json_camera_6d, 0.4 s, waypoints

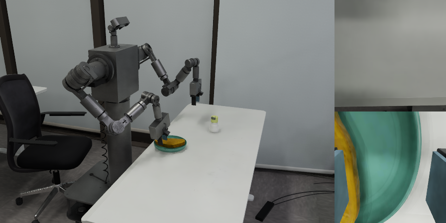R -27 169 1873, 13 83 55, -48 54 -69, 41. L 199 -69 2255, 2 95 31, -34 30 -89, 82. Camera 877, 0 -94 -34
{"right": {"position": [-0.027, 0.169, 1.873], "rotation": [0.867, 0.171, -0.467, -0.480, 0.536, -0.695], "gripper": 0.041}, "left": {"position": [0.199, -0.069, 2.255], "rotation": [0.940, 0.090, -0.329, -0.340, 0.296, -0.892], "gripper": 0.082}}

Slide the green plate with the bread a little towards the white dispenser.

{"right": {"position": [-0.031, 0.208, 1.884], "rotation": [0.867, 0.174, -0.467, -0.482, 0.531, -0.697], "gripper": 0.040}, "left": {"position": [0.199, -0.069, 2.254], "rotation": [0.940, 0.090, -0.329, -0.340, 0.296, -0.892], "gripper": 0.082}}
